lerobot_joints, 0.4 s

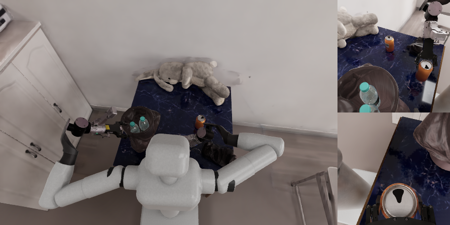R joints 99 60 -117 -130 57 21 32, 225 -16 152, -15 68 -72, 98 21 -1, 65. L joints -115 112 93 -127 -53 42 -73, 276 251 324, 31 -70 -65, -92 -40 0, 69. Camera -195 -17 1263, 54 3 -84, 5 -100 -1
{"right_j1.pos": 98.9, "right_j2.pos": 59.6, "right_j3.pos": -117.2, "right_j4.pos": -129.8, "right_j5.pos": 57.5, "right_j6.pos": 21.4, "right_j7.pos": 31.8, "right_grip.pos": 92, "left_j1.pos": -115.0, "left_j2.pos": 111.8, "left_j3.pos": 92.6, "left_j4.pos": -126.8, "left_j5.pos": -53.3, "left_j6.pos": 42.5, "left_j7.pos": -72.9, "left_grip.pos": 98}

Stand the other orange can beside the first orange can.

{"right_j1.pos": 101.4, "right_j2.pos": 64.8, "right_j3.pos": -120.8, "right_j4.pos": -125.2, "right_j5.pos": 60.1, "right_j6.pos": 21.0, "right_j7.pos": 29.3, "right_grip.pos": 83, "left_j1.pos": -115.0, "left_j2.pos": 111.8, "left_j3.pos": 92.6, "left_j4.pos": -126.8, "left_j5.pos": -53.3, "left_j6.pos": 42.5, "left_j7.pos": -72.9, "left_grip.pos": 100}
